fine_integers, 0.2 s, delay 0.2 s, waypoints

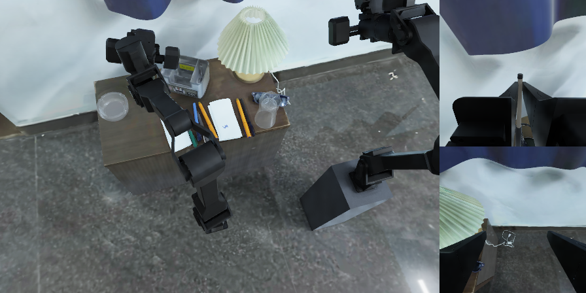R 353 -232 284, 77 -2 -64, 0 -100 2, 86. L 493 304 219, 96 -12 -26, -19 -95 -26, 5. Camera -165 266 900, 39 -11 -91, -26 -97 1
35312,-23189,28355,28228,88,13305,8557,49303,30418,21907,-23774,4814,-18493,518

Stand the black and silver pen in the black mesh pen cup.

35305,-23193,28395,28216,97,13318,8557,49182,30550,19358,-23760,4770,-18502,268
